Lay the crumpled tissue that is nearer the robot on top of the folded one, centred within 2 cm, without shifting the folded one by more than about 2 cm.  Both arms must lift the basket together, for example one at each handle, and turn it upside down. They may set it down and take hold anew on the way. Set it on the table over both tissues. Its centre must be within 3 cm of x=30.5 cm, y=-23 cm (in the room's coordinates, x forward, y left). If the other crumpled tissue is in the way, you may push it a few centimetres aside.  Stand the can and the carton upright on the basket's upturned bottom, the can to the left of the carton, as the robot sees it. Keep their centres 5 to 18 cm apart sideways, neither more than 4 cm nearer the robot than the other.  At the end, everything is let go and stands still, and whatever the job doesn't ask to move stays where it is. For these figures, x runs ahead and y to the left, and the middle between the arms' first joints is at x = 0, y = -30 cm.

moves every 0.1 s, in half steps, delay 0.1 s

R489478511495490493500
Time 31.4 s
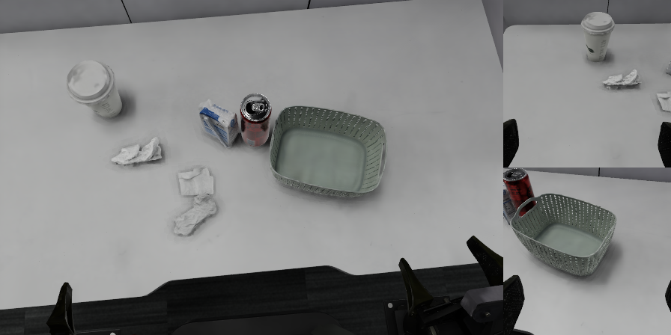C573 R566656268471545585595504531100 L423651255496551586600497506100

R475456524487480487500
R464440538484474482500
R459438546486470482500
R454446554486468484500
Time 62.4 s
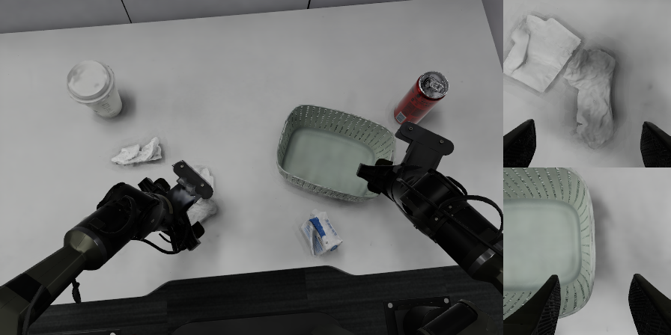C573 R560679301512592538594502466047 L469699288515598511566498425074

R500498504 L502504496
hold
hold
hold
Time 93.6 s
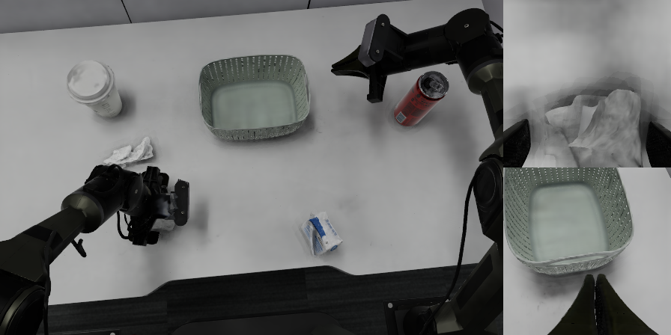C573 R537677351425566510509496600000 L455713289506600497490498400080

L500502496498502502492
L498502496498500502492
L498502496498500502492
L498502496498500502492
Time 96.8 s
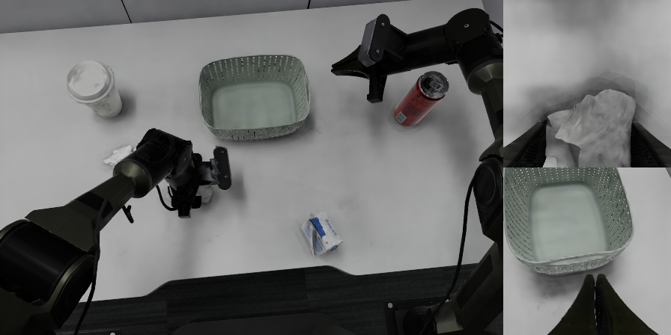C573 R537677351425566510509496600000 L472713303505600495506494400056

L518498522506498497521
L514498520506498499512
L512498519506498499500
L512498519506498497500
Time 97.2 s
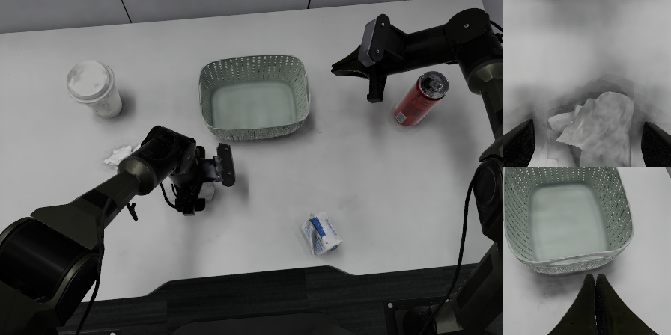C573 R537677351425566510509496600000 L473713303505600494507494400076

L512498519508498497500
L512498519508500497500
L512476519508500497500
L510454517506500497500
L510434519509500495500
L510416521511498493500
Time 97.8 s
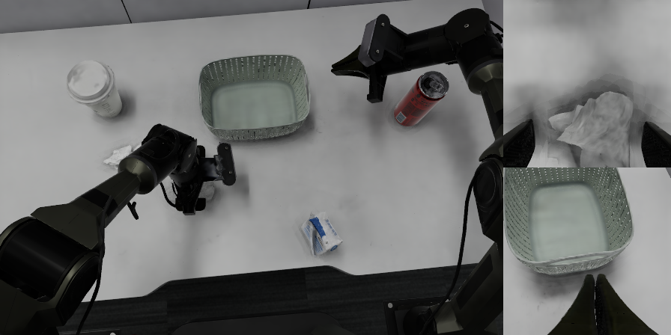C573 R537677351425566510509496600000 L473710303504600493507493400076

L505410533520496482495
L500412542525496472495
R496510500 L495424552532494463492
R494524499 L490436555535494457492
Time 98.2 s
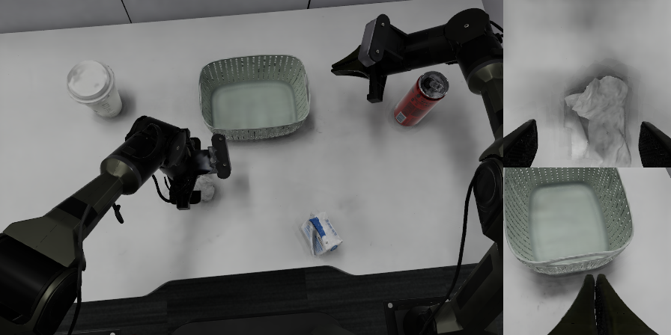C573 R537678351425566510509495600000 L471699306516599501508500400067

R492534499498502500500 L491444563537492456492
R490540499 L491446569539490454492
R488540501 L492454582533486453492
R486538501 L492460592527484455492
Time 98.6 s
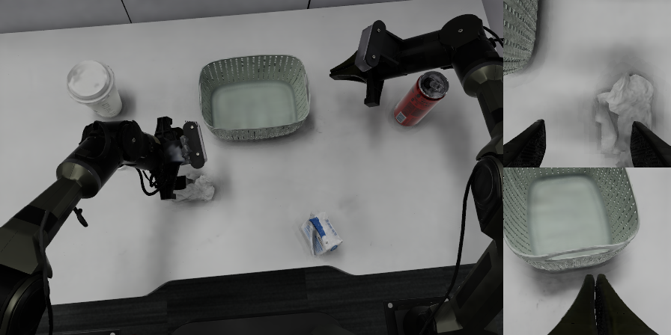C573 R536683350426566509509496600000 L470696313536592513513509401057

R486538501500504502500 L498472600519482456492
R486538501 L503482605513484457492
R490526501 L504480579511488471492
R490524501 L505478571509490473492
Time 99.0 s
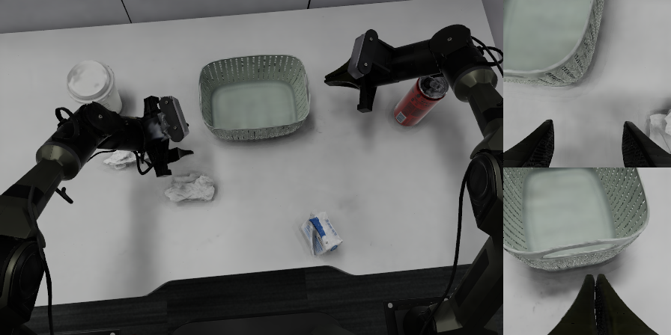C573 R535689350426566510510496599000 L469697327555581521524508403043

R490522501 L505478565507490475492
R490524499500504502500 L505478567505492472492
R492518499 L503476553506492481492
R492516499 L501474546508492483492
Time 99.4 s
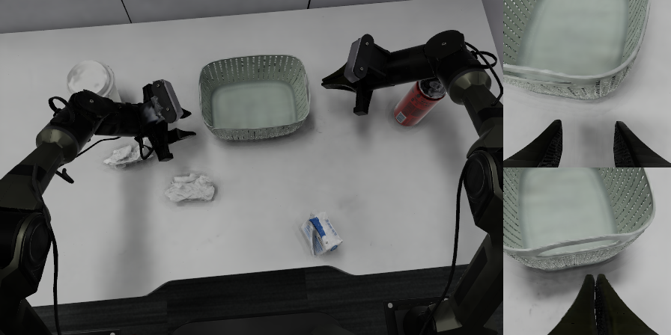C573 R534691350426566510511496599000 L470698333562575521528504404033

R492514499 L502474542508494485492
R492514499 L501474544508494485492
R492514499 L500474542507494487492
R494512499 L498474538507494489492
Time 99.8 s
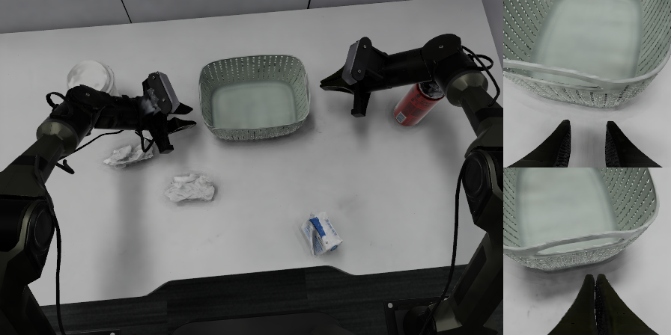C573 R534693351426566511511496599000 L470699337567571522530501405021

R494512499 L498472538507494489492
R492512499 L498472538507494489493
R494512499 L498472536507494489494
R494510497 L499470530509496491495
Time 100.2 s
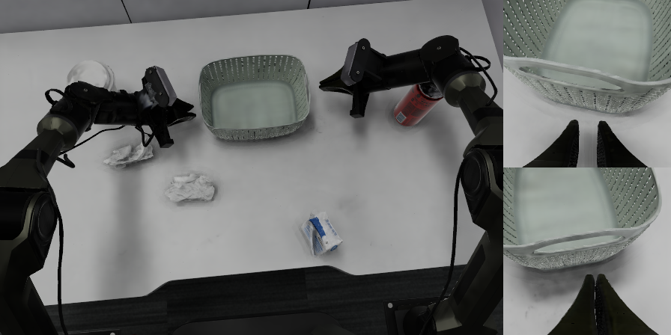C573 R533694351426566511511496599000 L470699340569568522532499405009

R494506497 L500470524509496495495
R494504497 L500468520508496497495
R494504497 L498468520508496497500
R496504498 L498468520510496497500
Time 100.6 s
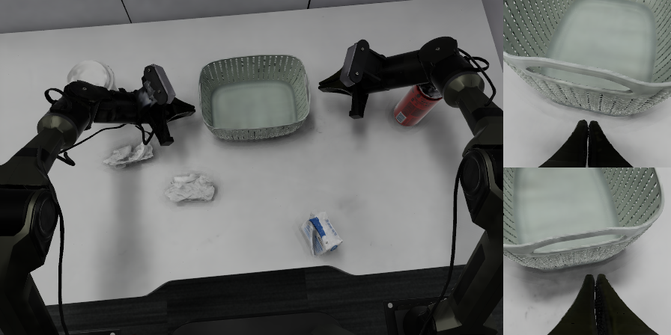C573 R533695350426566511511496599000 L470700340570568522532498405000

R496502500 L498470520510498497500
L498472518508498497500
L499478514506498499506
L499484506
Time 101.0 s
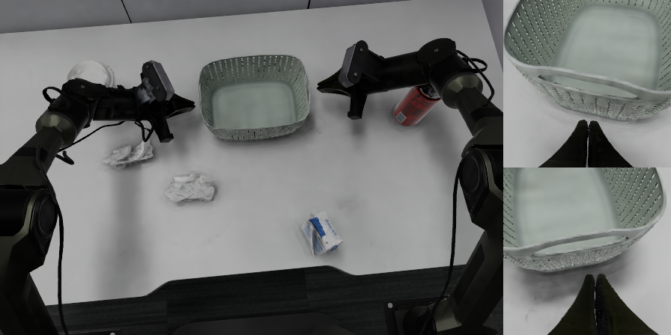C573 R533695350425566511512496599000 L470697343571566525533501406000

L500492502
hold
hold
hold
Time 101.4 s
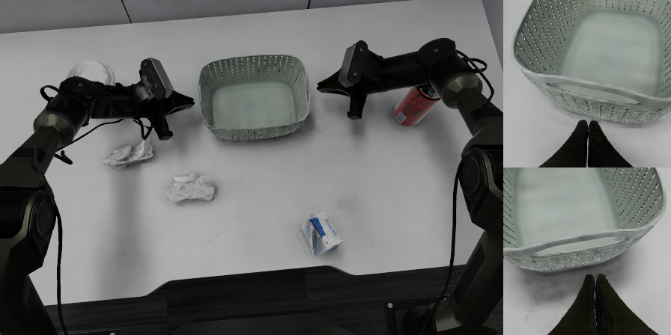C573 R533695350425566511512496599000 L470696343571566526533502406000

R488504495 L508500499500500500490
R475506489 L518498498502500502500
R463506486 L527494495502502500500
R459500486500498502500 L533494493
R461492486500496504500 L539496490500504498500
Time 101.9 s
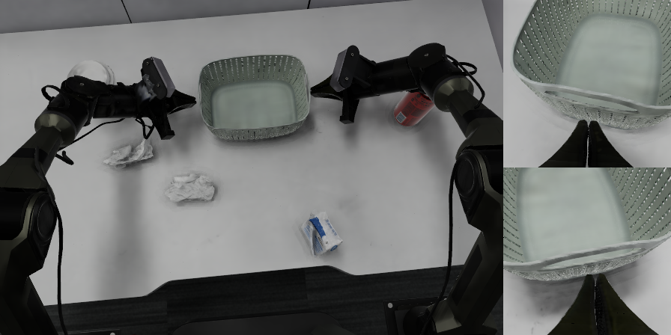C573 R527697348425566510512498599000 L472694343571565526532503405000

R463486486500494504500 L544498486500506498500
R456482479499492506500 L550500481498508496500
R446480474497488508500 L561500476496512496500
R437478467497486510500 L570502469497514494500
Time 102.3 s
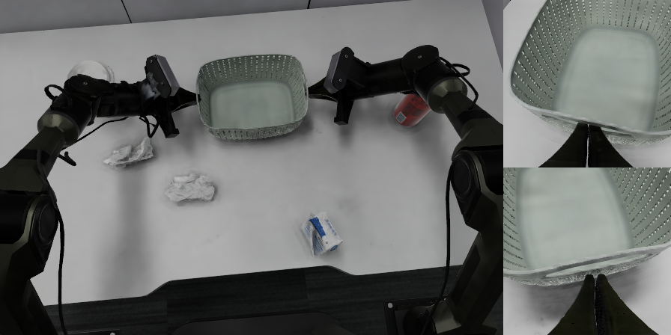C573 R527698349426566511513497599000 L473692343572564528533504406000

R426472460495484512500 L580498464495516493500
R417468451492482515500 L589494457493518489500
R408462442490480517500 L596488450489518487500
R403446432482486522500 L585472440480510478500
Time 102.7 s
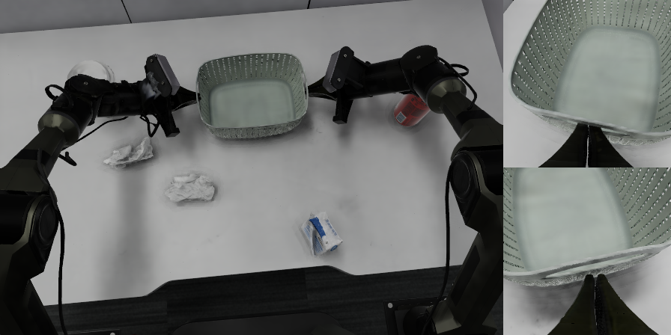C573 R527698349426566513515497599000 L473692344571564529534504406000

R400430421473492527500 L574456431469500471500
R394414413466494533500 L564442424462494464500
R398420421473488529500 L572452431469502467500
R400416419473488531500 L570450429469504465500
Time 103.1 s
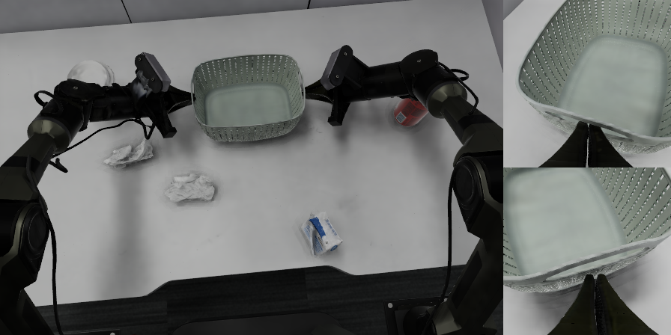C573 R524693347423563514525508596000 L470686341573560532547490412000

R401408411468488535500 L564444422466504462500
R404418414473484531500 L568454427469510467500
R403412411473484531500 L562446428469508465500
R401406405468486533500 L558438424466508462500
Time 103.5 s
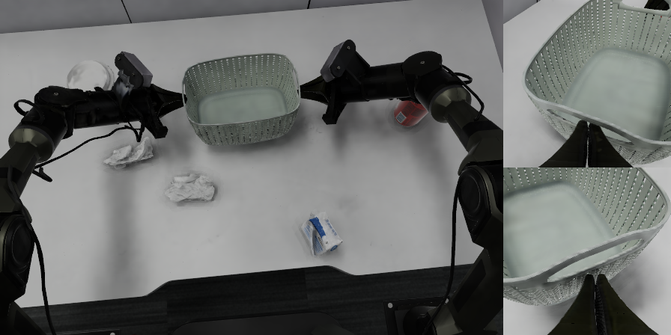C573 R521686344419557515532521592000 L467680338577555533553474419000

R407418410475482530500 L562448430471512467500
R407414406473482531500 L558442430471510465500
R415430413441498530500 L565456436440492458500
R420442417404518532500 L570468443405474450500
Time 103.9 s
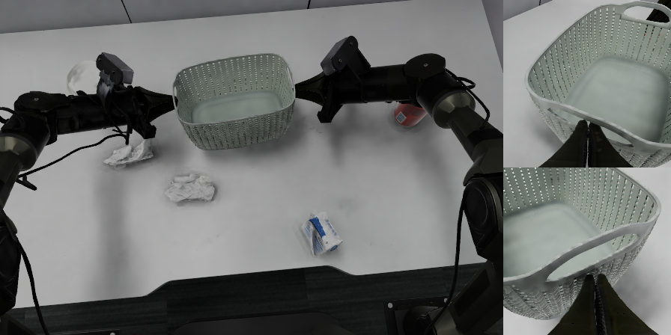C573 R518680341416552516541542581000 L465674334580550533557452434000

R423452424378532532500 L573478451381462445500
R427456426370536531500 L575484454375458445500
R429456428370538529500 L573486455373456445500
R431458430370538529500 L573486457375456445500
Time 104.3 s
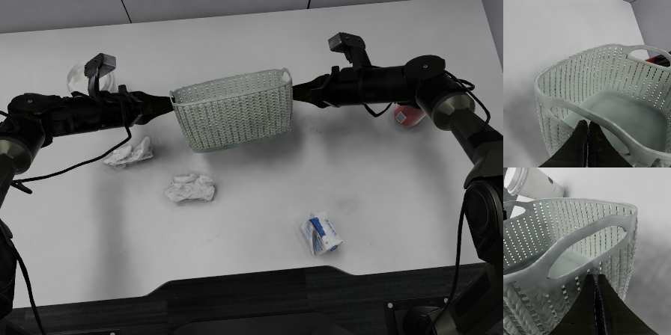C573 R516679339415551515553581527000 L464674334581548533554416491000

R431458432370538529500 L573488457373456447500
R433456433370540529500 L573488457373456447500
R433456433370540529500 L573486457373456445500
R432456435368540529500 L573486459375456447500
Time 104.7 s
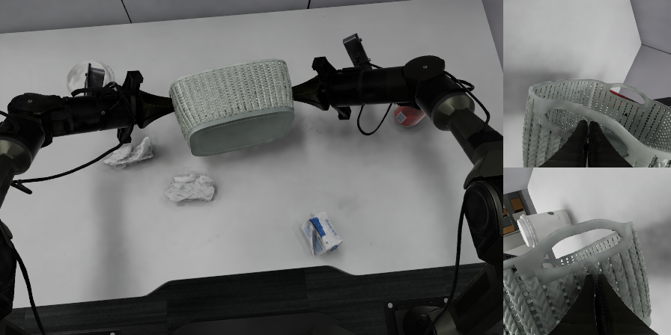C573 R516678339415550516537578450000 L464675334581548534519424562000

R431458432368540529500 L573486459373456447500
R431458432370538529500 L572486461373456447500
R431458432370538529500 L572484461373456447500
R431458432370540529500 L572486461375456447500
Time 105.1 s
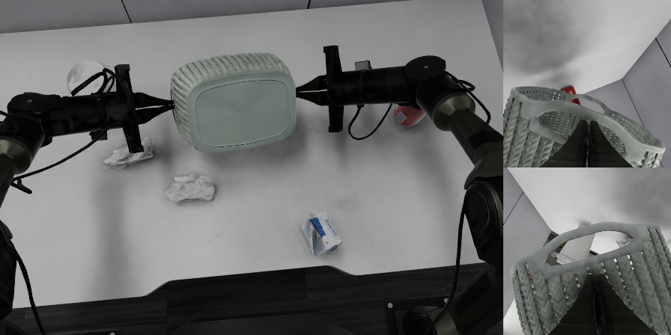C573 R516677340415551517499529404000 L463675333580548536471478593000

R430458434368540529500 L573488459373456447500
R432458435368542529500 L575490458373458447500
R420460419403516520500 L567494437404470460500
R407464404440492512500 L557498415434482477500
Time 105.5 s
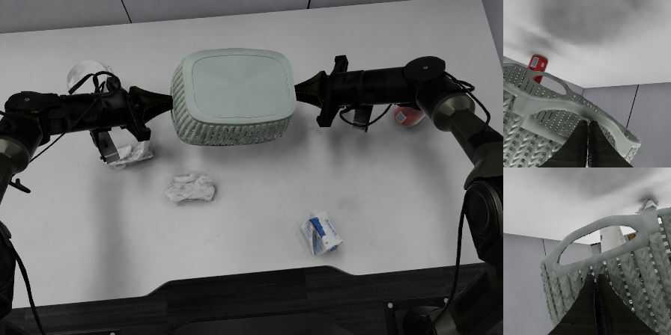C573 R516678340416552516462464415000 L463675332579549537441543569000

R401464391467472507500 L547502396457492489500
R400466381477462504500 L542502390464496494500
R409464392481464506500 L549502413475506493500
R409462388483462506500 L545502414477508494500
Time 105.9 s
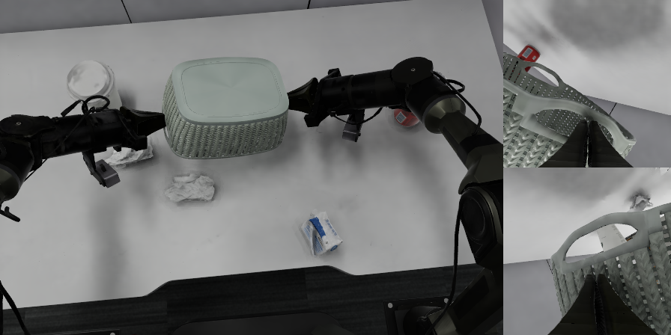C573 R511679335418557510460456420000 L460675322573556540432552552000

R406460382481462504500 L540504408476506496500
R413458388485464507500 L545502420481508494500
R412458384483462506500 L541504418479508494500
R408458380481462504500 L535506411476506496500
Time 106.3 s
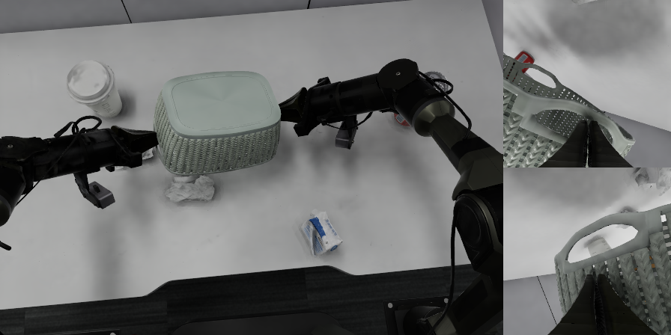C573 R507680329421562503461454420000 L457675313568561541427553543000

R413456386483464506500 L540504422481510494500
R415454387483464506500 L538506424481510494500
R415452389485464508500 L538504426481510492500
R413450388485464508500 L536504425481510492500
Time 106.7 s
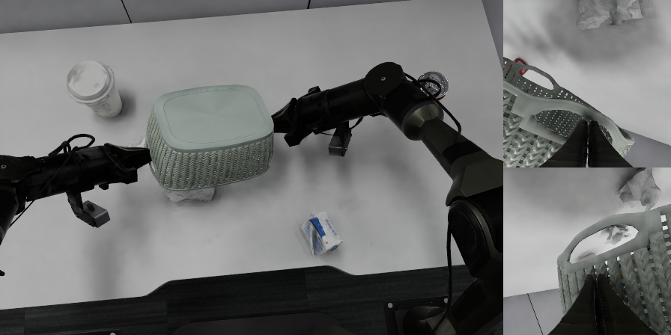C573 R504682324425566497462453420000 L454676305564565541423553536000

R420448399487468511500 L541504438483512490500
R424444402487468511500 L542504444485512490500
R424444404487470511500 L542502446485512488500
R424442404487470513500 L542502446483512488500
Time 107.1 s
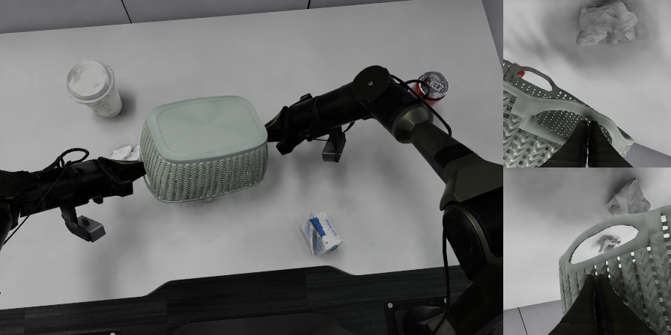C573 R502683321427568493463453420000 L453676301562567541422553533000

R425442406487470513500 L542502448483512488500
R427442406489470513500 L544500448485512488500
R427442406489470513500 L546500448485512486500
R427444406487470513500 L546502448485514486500
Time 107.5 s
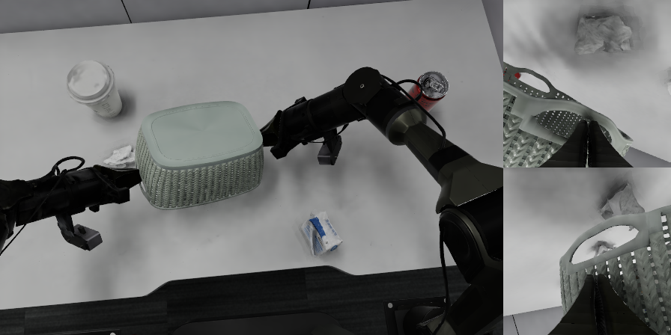C573 R500683318429570491464453420000 L451676298560569541420552530000

R429442408486472515500 L545500454485514486500
R433442413486474515500 L547500459485514486500
R434442415486474517500 L550498463488516485500
R436442417488474517500 L552498465488516485500
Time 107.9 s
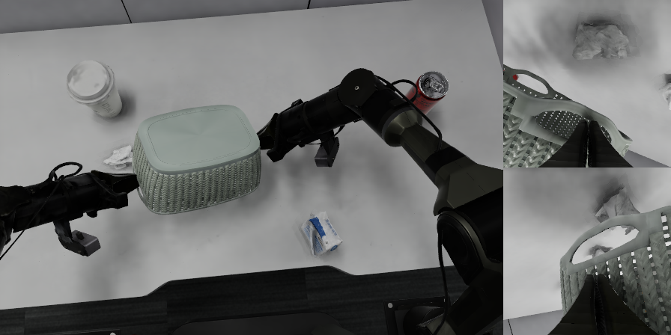C573 R499683317430571490464453420000 L450677297559570540419552528000

R436442417488474517500 L552498465488516485500
R436442417488474517500 L552498465488516485500
R436442417488474517500 L552498465488516485500
R436442417488474517500 L552496465490516483500
R438442419488474517500 L552496465490516483500
R438446417492472517500 L552502467492520485500
R438450417496468518500 L554508467495524487500
R440456417504462519500 L554516467501532492500
R440464417510458517500 L553526469505538494500
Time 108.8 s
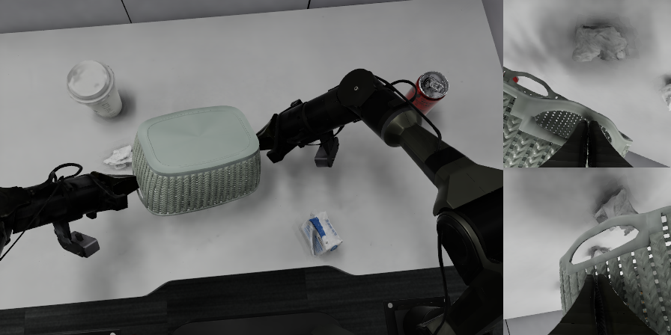C573 R499684317430571490468456416000 L450678296560570539420549534000

R442472418514456518500 L553534471506540497500
R442474420516456518500 L551536473508540499500
R442476418516456518500 L553536475510540499500
R442472422514458518500 L553534475508538497500
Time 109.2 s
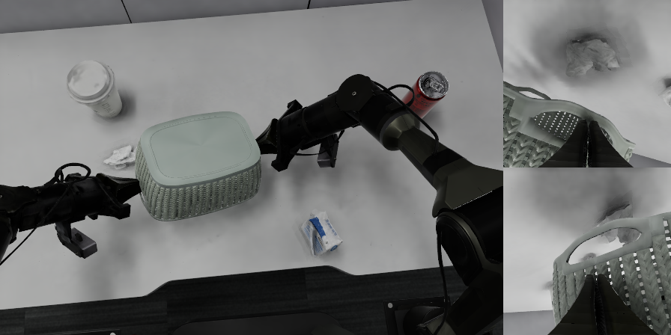C573 R500687315431572490478467408000 L450683296560572536422541548000

R441468426510464517500 L553528473505534494500
R441464428506466517500 L555520474501530492500
R441464430504468517500 L555514474501526492500
R441464430502470518500 L555514474501526492500
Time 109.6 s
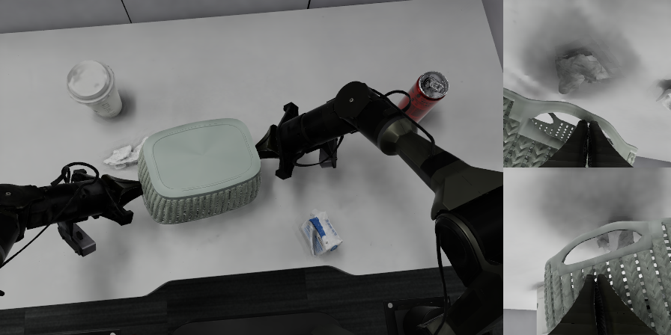C573 R500689314433573491488477403000 L449688296559573534425532558000

R443464430500472516500 L555512474499524490500
R443464430500472516500 L557510474497524490500
R443464432500474516500 L557508474497524490500
R443460434496476516500 L557504472495522487500
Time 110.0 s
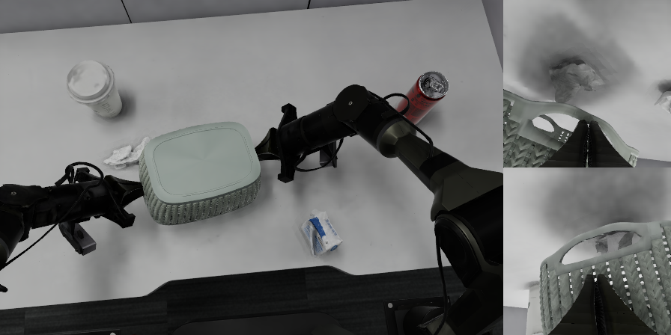C573 R500690314433574492492482402000 L449691297558574534427528563000

R443458434492478515500 L557500472493520485500
R440456435490480517500 L557496472492518483500
R440456435490480517500 L557496472492516483500
R442456436490480515500 L557494472492516483500
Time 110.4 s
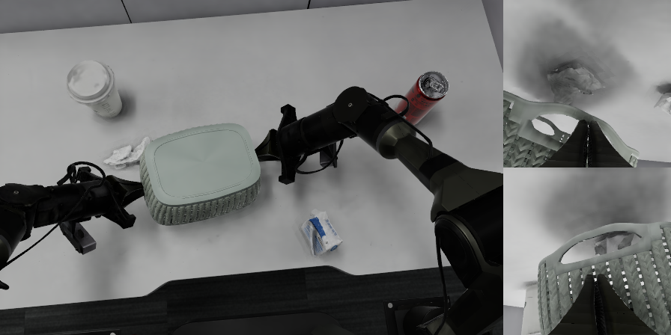C573 R500691313433574492494483402000 L449692297557575534428526564000

R442456436490482515500 L557494472492516483500
R442456436488482515500 L557494470490516483500
R442456436488482515500 L557494470490516483500
R440468435488482517500 L560508468490516483500
R441480433486484517500 L562522466490518483500
R441494433484486516500 L564538464490520483500
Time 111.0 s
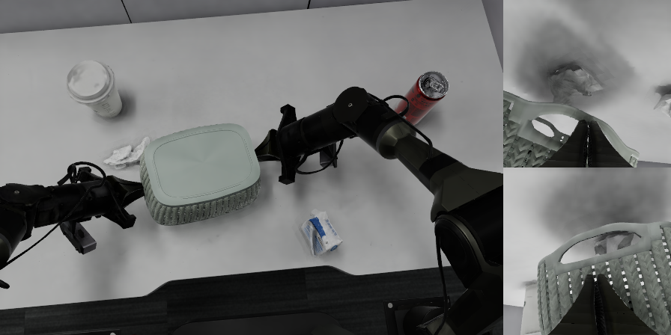C573 R500691313433573492494484402000 L449694296557575533428527564000

R438508435482488516500 L566546465492522483500
R438512435482488514500 L568546465492522483500
R438510435482488514500 L570542465494522481500
R441504433484486514500 L570534469494520479500
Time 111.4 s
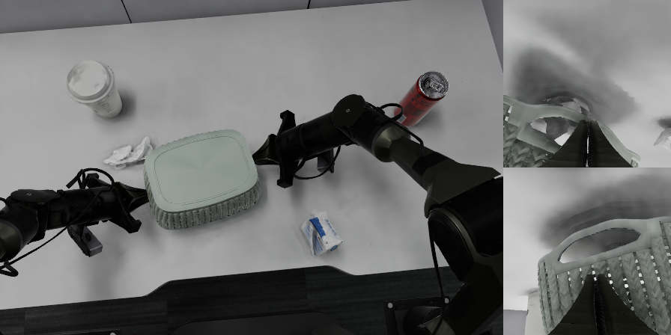C573 R500698314432573494490482402000 L449705295557577530429527566000

R441502431484482514500 L569526473496520479500
R441498430484480514500 L569514477498518478500
R443496426484478514500 L569506479498518478500
R454492439487482511500 L556496482498514480500
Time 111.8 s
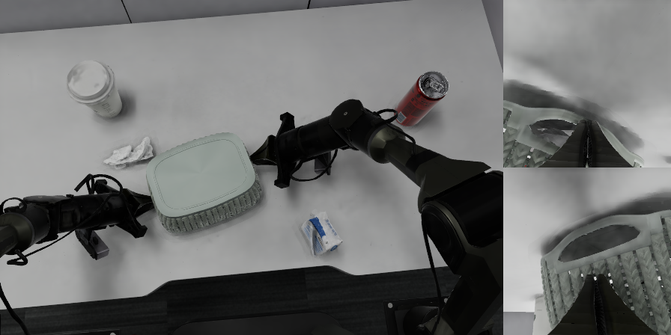C573 R499700315431572496488483402000 L450712294557578528430527567000

R465494450489486509500 L546488485500512484500
R474496461489490507500 L536484486497508486500
R481498474491494505500 L528486487497506488500
R490500485494496501500 L517488488497506492500
